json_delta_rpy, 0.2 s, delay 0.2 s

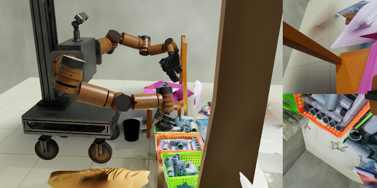R 590 -166 147, 79 2 -61, -6 -99 -11, 57, tips -94 -72 150, -108 -130 153, -84 -149 151, -37 -90 42, -19 -109 35. L 601 297 342, 29 46 -84, 63 -75 -19, 57, tips -96 73 150, -108 132 156, -83 148 151, -37 90 43, -18 109 35. Camera 568 -1835 973, -10 93 -34, 99 11 0

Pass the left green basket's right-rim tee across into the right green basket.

{"right": {"position": {"x": -0.1, "y": -1.4, "z": -6.1}}, "left": {"grip": 0.37}}
